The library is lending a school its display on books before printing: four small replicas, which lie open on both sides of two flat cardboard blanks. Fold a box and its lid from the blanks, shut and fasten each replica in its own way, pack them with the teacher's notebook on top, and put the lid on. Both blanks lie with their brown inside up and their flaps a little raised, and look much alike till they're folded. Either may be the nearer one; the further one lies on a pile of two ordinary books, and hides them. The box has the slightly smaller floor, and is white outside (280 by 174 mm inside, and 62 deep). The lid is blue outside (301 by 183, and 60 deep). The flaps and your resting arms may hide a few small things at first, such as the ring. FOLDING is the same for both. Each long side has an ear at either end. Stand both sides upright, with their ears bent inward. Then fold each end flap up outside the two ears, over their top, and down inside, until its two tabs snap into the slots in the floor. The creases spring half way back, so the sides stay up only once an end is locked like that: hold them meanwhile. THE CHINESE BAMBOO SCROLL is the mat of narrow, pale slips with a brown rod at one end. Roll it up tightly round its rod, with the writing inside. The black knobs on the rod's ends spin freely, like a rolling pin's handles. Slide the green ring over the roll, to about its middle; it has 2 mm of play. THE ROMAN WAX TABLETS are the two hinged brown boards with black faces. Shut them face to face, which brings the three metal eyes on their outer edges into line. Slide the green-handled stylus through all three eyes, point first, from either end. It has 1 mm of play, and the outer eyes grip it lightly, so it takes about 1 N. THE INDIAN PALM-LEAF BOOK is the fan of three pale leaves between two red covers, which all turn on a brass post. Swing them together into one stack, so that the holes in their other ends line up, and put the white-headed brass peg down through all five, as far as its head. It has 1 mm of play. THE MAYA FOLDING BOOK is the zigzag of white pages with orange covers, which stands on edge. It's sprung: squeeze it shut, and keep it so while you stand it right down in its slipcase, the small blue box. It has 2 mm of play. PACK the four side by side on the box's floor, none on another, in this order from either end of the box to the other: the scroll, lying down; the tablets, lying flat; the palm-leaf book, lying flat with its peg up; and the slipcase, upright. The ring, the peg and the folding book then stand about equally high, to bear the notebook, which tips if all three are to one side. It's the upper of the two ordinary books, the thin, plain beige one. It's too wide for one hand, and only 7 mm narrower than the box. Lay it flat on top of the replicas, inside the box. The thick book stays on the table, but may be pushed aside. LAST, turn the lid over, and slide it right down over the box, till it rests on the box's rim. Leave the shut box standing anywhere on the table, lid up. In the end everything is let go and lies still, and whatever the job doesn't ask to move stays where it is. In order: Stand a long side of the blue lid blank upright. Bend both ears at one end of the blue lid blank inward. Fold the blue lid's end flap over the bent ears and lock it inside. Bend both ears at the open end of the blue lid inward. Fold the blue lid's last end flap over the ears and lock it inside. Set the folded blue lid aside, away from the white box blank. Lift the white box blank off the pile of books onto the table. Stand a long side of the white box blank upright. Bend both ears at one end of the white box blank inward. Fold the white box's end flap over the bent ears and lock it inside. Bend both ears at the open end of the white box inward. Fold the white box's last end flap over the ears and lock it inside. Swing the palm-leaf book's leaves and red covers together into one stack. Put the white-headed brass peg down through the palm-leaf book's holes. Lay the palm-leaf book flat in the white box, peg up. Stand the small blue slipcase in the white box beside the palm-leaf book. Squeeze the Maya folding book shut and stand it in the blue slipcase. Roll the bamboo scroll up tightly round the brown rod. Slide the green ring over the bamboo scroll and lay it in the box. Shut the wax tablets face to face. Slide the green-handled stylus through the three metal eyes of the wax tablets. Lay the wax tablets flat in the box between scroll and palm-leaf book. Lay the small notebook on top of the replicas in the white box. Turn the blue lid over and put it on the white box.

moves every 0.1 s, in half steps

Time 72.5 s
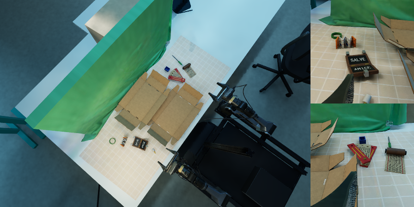C578 R609762338427520565566500575100 L512766217419524554554493584100

R487500495495492486500 L514500518494516501495
R474500490490484475500 L529498534488530499495
R463498485490476465500 L538498546482542498491
R457496483493474461500 L540494547478544497494
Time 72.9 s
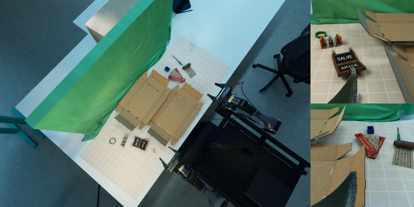C578 R605763336424533556559498581100 L517767223429528565567497574091

R455496483495472460495 L538494546476544496492
R453498483498472458495 L539496544474542496494
R449496482500470459495 L537500542474540498491
R447496481500470459500 L538502540472540497494
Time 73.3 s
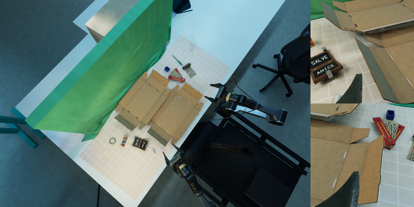C578 R597763332426552542544490589095 L524767230447539575583506555081

R445496481501468461500 L538504540471540499492
R443498480503468462500 L538504540471540501494
R440500477503466464500 L538508538470538503491
R436500474503466464500 L538510538470538505494
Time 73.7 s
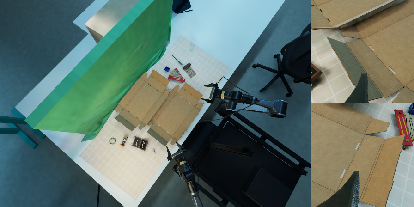C578 R588762329432567530524481595094 L530769236464552577593513535071

R434500474503464464495 L539512536467538509492
R433500472502464466495 L541514536468540513494
R429504471502464466495 L541518536468538515491
R427508470502462467500 L541520535469536517494
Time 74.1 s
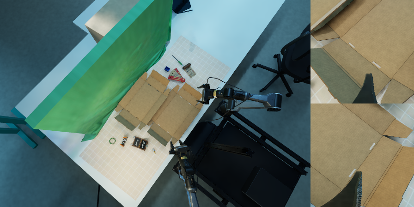C578 R577762325441579518500477597088 L537773241478564573597523509060

R425512472504462468500 L540522532469534519492
R425514470504460468500 L538522532470532522494
R421516469501460469500 L536526531472532524491
R421520469501460469500 L536528529473530526494
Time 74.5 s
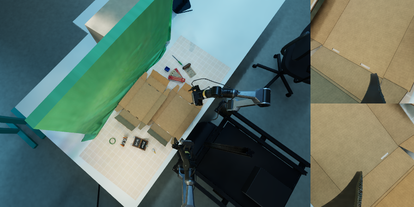C578 R564765320454588508475478594088 L544777245483574565593534485050

R419524468501460471495 L537528527475530527492
R422528467500458473495 L537528527477528529494
R446522477498470481500 L524518520485520521500
R448522477498470483500 L523518522487518521494
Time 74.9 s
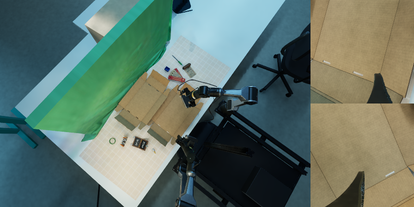C578 R553769316465594500454482587084 L549782248482579558584543466042

R440526475496468483500 L527522523486522523494
R448522477497472485500 L524518520487518520500
R446524477497470487500 L531524526485518519494
R448522477496470489500 L537528527483516519495
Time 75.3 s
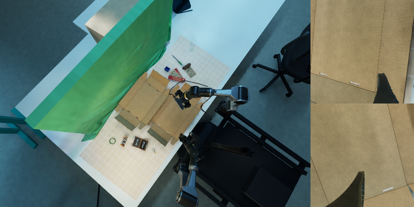C578 R543773313472596495440487579084 L554786251480582553574548453034

R446522477496470489495 L541532528483516519500
R465516481496478493500 L526520521489510512500
R473514485498482493500 L511508513494504507500
R475512486497484495500 L502500509
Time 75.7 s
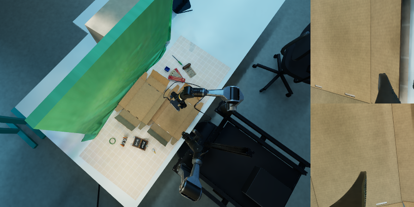C578 R537775311477597490431491572079 L558790254479585549568549446033

R472512487497484495500 L501500506
R477512486497484497500 L501500504
R480510487497486497500
R484508488497488497500
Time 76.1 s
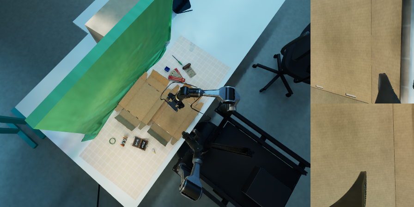C578 R533777310479597488426492567079 L558790254478585548568549445033

R484506490497490497500
R484508490497490497500
R486508490497490497500
R492506492497492497500
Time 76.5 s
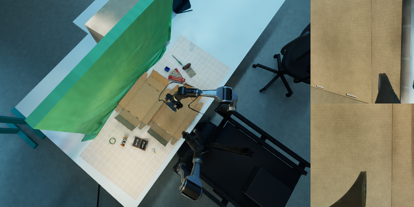C578 R530778309480597486423493563079 L558790254477585548568549445033

R496502493
R499502494
R499502496
R499502496
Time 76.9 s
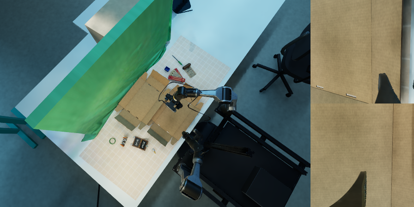C578 R530778309480597486422493563079 L558790254477585548568549445033

R499502496
hold
hold
hold
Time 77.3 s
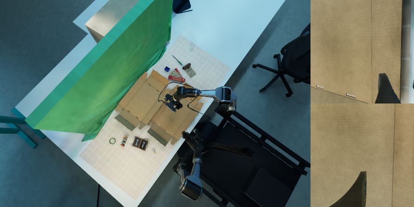C578 R530778308481597485422494562079 L558790254477585548568549445033

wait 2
L498512508
L496526516
L494534523
L496538526
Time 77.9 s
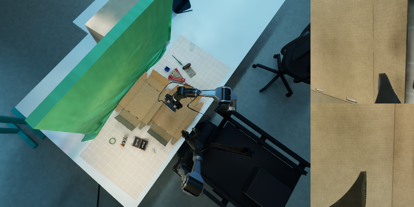C578 R530778308481597485422494562079 L557793257476584548567550445033

L496540524
L497542522
L499530512
L499518504
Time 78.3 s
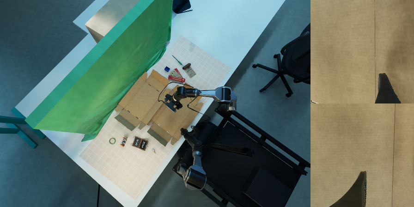C578 R530778308481597485422494562079 L557799261477584549567550445033

L496502499500498498486
L494496499499498498486
L492490498499498498481
L491486502499500498488
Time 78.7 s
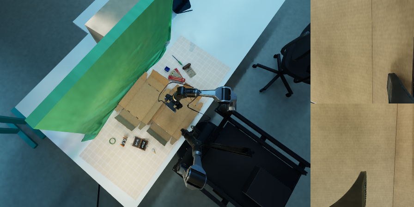C578 R530778308481597485422494562079 L556798261477584548566550444012

L490480506501498496487
L491482504501498496490
L491488502501498496493
L495496497497498495500
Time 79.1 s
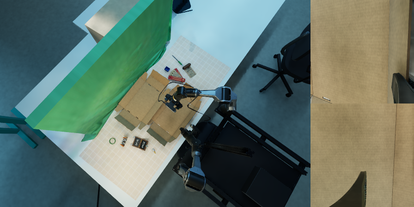C578 R530778308481597485422494562079 L554794263475583550566552446003

L497498495488500483500
L497494495478500470500
L499492496473500465500
L506492493472500460498
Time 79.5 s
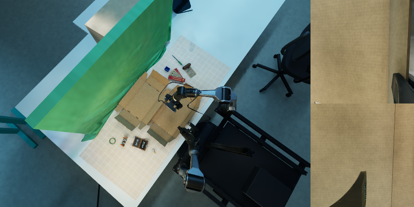C578 R530778308481597485422494562079 L553793264487591540573536442003

L511494490472500460498
L513494491472500460498
L514496491472500460498
L515500489472500460498
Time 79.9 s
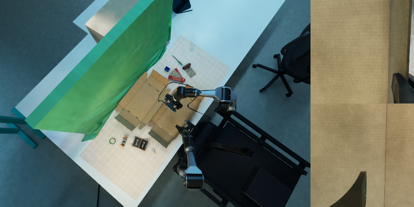C578 R530778308481597485422494562079 L554792262506597525578511438003

L522502485480500471498
L527504484490498483498
L527506484496498491498
L522506485497496495498
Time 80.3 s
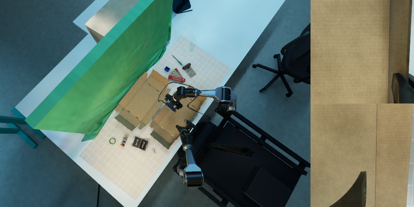C578 R530778308481597485422494562079 L557793261514597519577501437003

L521506482497496495498
L521508480499496496498
L521508480499496496498
L519508480499496496498
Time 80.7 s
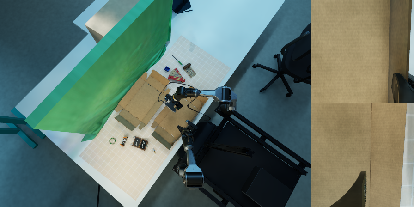C578 R530778308481597485422494562079 L559793260515597519577501437003

L514508483497494495498
L510508484497494497498
L508508485497496497498
L506508485497496497498
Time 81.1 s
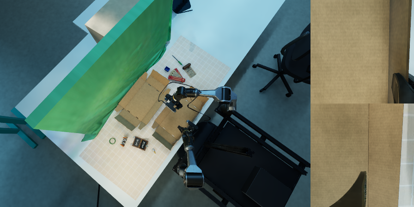C578 R530778308481597485422494562079 L560793260515597519578501437003

L504508484
L503508486
L503508486
L503508488
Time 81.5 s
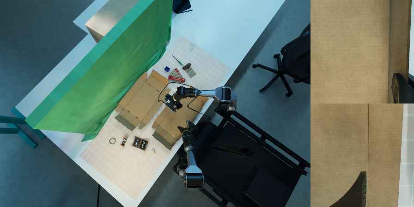C578 R530778308481597485422494562079 L560793259515597520578501437003

L503508488
L502506492
L503504495
L503502497
L503502497
L503504497
L501504496
L501502496
L503502497
L501504496
L501502496
L503502497
R497522495500500498500 L503502497
